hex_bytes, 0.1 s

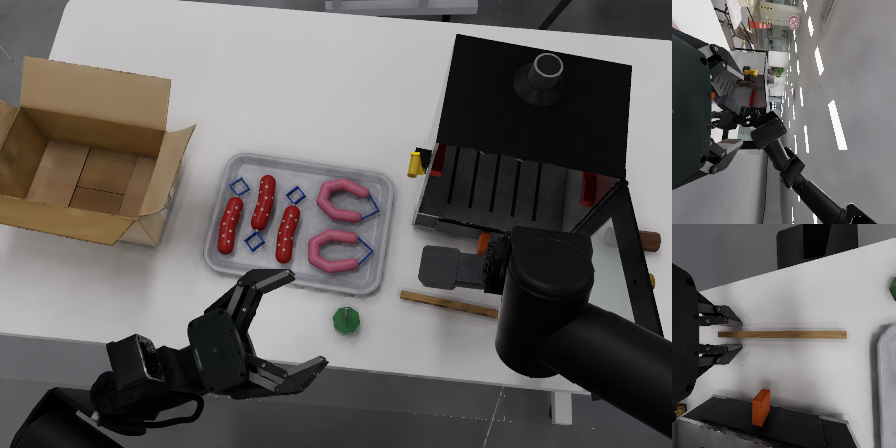R 249 875 215, 16 99 -4, 21 0 98, 28. L -27 655 161, 91 -20 36, 37 0 -93, 90. Camera 894, 0 93 37, 100 0 0

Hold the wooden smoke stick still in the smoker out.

7D48007147B77ED814B868008008008008008002B0
